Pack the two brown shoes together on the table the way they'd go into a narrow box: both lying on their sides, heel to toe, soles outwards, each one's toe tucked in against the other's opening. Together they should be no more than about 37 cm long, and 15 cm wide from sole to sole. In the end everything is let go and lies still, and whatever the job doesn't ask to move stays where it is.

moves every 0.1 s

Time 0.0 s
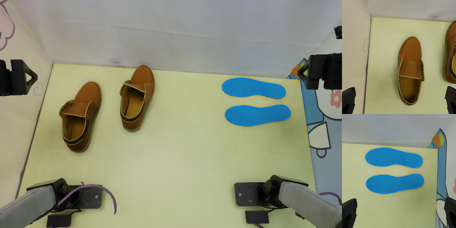C573 R586605308500589546600499501090 L411606304501589547600499500090

L505503501501499500460
L510506502502498500460
L526516501500500499465
L538522500500501499484
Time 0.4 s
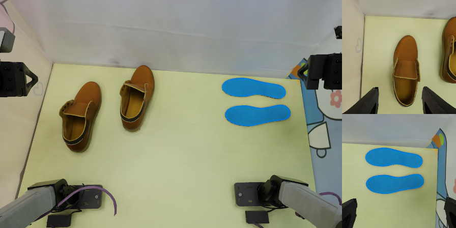C573 R586605308500589546600499501090 L417610304503589545600498497039

L553530499498503497492
L560536499497504497500
L564541501495504496500
L565544502494504497500
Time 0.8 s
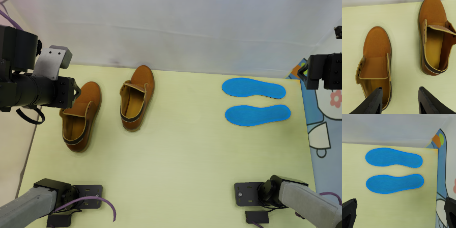C573 R586605308500589546600499501090 L439623302511592537598495483035

L565540503494504496500
L566536502495505495500
L562535501496505496500
L558537501496505496500
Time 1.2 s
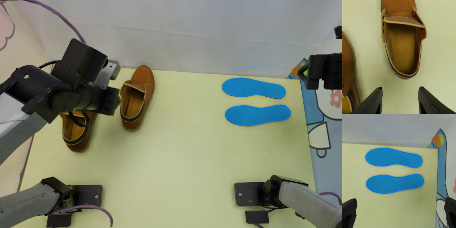C573 R586605308500589546600499501090 L461636301518594528595491472035

L544539501496503498500
L533537501496501498500
L518527502497499499500
L509519502
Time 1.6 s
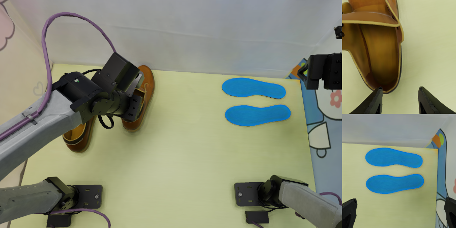C573 R586605308500589546600499501090 L472647301519595524594490468035

L504511501
L501507499
L500505499
L499504498
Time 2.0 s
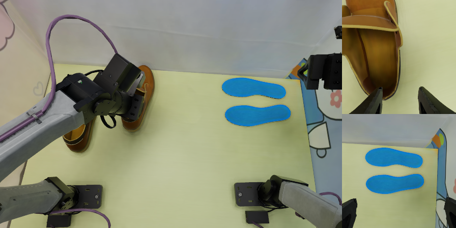C573 R586605308500589546600499501090 L473648302520595525594489468035

L499505497
L499505496
L499505497
L499504498
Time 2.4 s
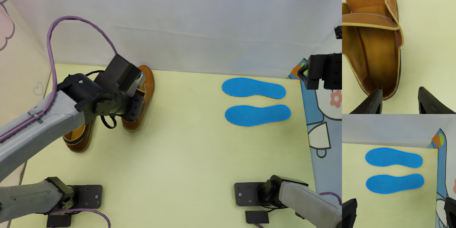C573 R586605308500589546600499501090 L472649301519595524595489469035

L499502499
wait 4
L500504504501500499500
L501507509502501498500
L503517512503501498500
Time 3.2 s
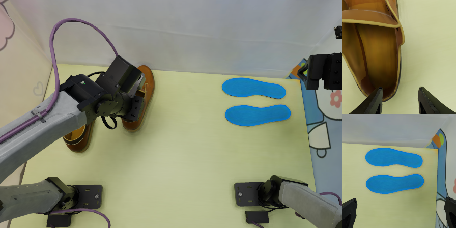C573 R586605308500589546600499501090 L472651301519595523595488470035

L504525516503501498500
L505529516503502499500
L507529516503502498500
L509525516504501498500
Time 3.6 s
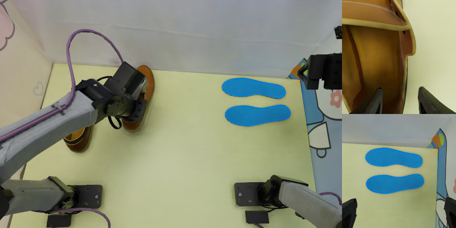C573 R586605308500589546600499501090 L473662303518596521595489470035

L509522515504501498500
L509519514504501498500
L508517512503500498500
L507512509503500498500
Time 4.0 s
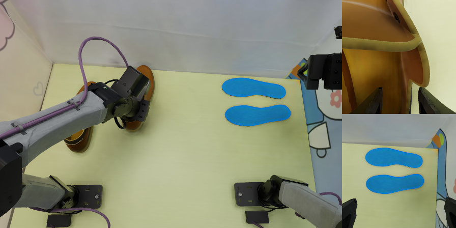C573 R586605308500589546600499501090 L474670305518596521595489470035

L507509506
L506503505
L505501505
L504499504501500499465
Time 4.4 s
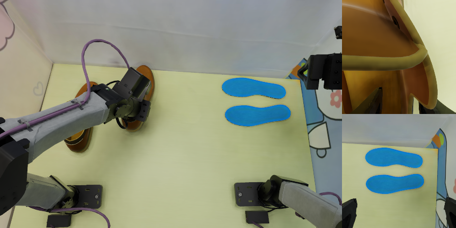C573 R586605308500589546600499501090 L475671306519596522595488470024

L503499503501500499465
L502499503501500500488
L501500503501500500494
L501500503501500500494
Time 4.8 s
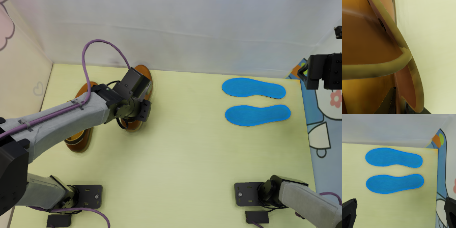C573 R586605308500589546600499501090 L476671306520596522595487470008

L501500503501500500494
L502499503
L502500503
L501500503
L501499503
L501499503
L501499503
L501499503
L501499503
L501499503
L501499503
L501499503
L502499502
L502499502
L502488503
L502476503502499498494
L510463503503496494494
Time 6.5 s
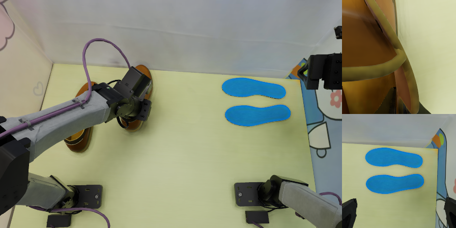C573 R586606308500589546600499501090 L476671306519596521595488471007

L518450503505493490494
L531437503510489482494
L541427502515485475494
L549427499518480469494
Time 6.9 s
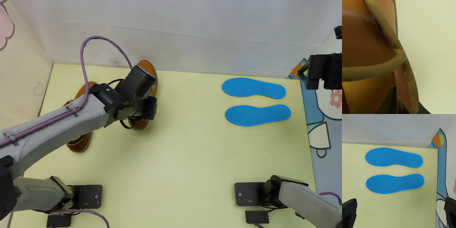C573 R586606308500589546600499501090 L485659305529591529595477478007

L553432499519476465494
L555450497517473463494
L555463497515471462494
L557465499515471460494
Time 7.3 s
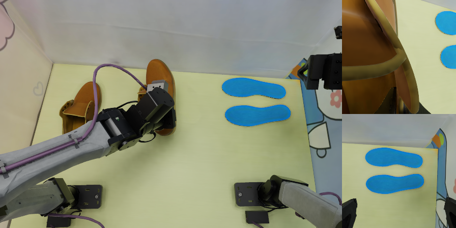C573 R586606308500589546600499501090 L503652299545576547588453492007

L559459502516470456494
L563453506518470453494
L563448506519470451494
L559453505519470451494
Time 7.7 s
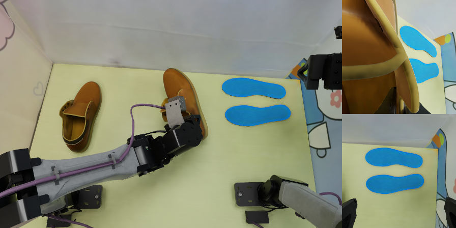C573 R586606308500589546600499501090 L523652293554553565569428501007

L556456504519470452494
L551460505517472454494
L546461504515475456494
L532465505512481463494
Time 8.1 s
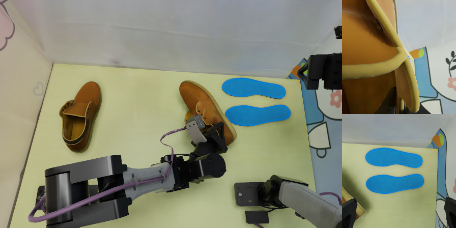C573 R586606308500589546600499501090 L541656290553527580544410501007

L522472504510485470494
L506482508507489480494
L499491508505493488494
L496493506503496492494
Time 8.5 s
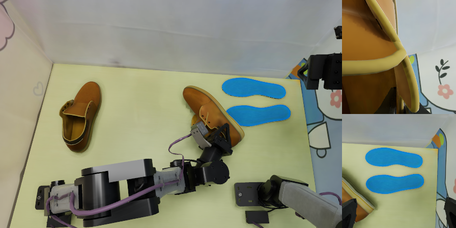C573 R586606308500589546600499501090 L545660290549517586532405500007

L498493505503497493494
L498491505503498494494
L498492504502498496494
L498492504501498497494
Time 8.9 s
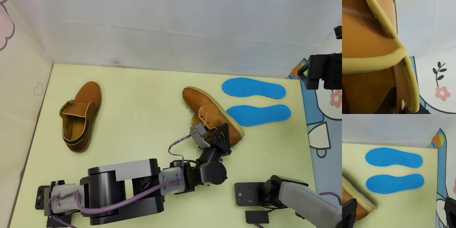C573 R586606308500589546600499501090 L545660290548513587529404499007

L498491504501498497494
L496495500501498497528
L494499496501498497528
L492506490501499499520
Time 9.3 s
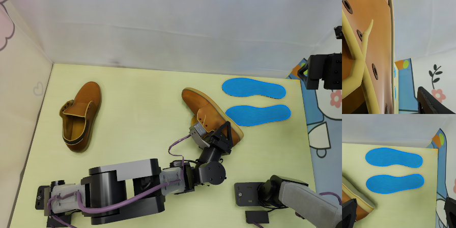C573 R586606308500589546600499501090 L544659291547510588525403498034

L489516486500500503500
L491515487499501504500
L494509492499501503500
L496503498
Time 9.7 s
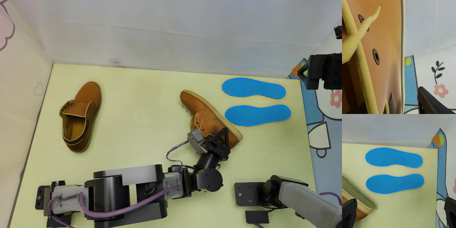C573 R586606308500589546600499501090 L543662287548511587526403498034

L496502500
L495503501
L495504501
L496503501
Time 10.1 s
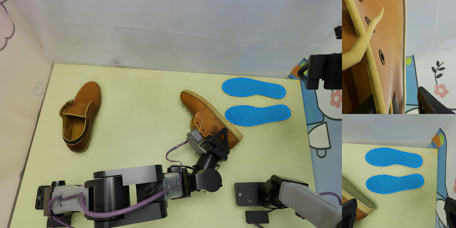C573 R586606308500589546600499501090 L542663286548511587526403498034

L498501501
hold
hold
L499498501
